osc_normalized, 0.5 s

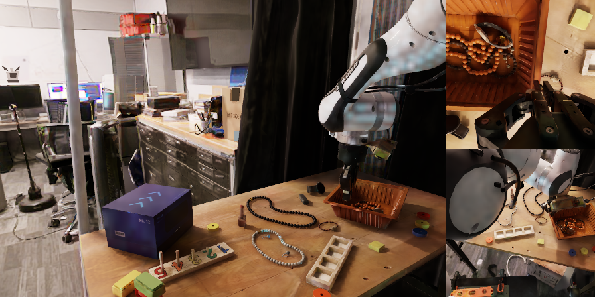R 469 -352 99, 1 -1 -100, -19 98 -2, 6. Camera 128 478 466, 70 -67 -25, -69 -72 -3

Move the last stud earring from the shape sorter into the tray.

[0.054, -0.237, -0.188, 0.000, 0.000, 0.000, 1.00]
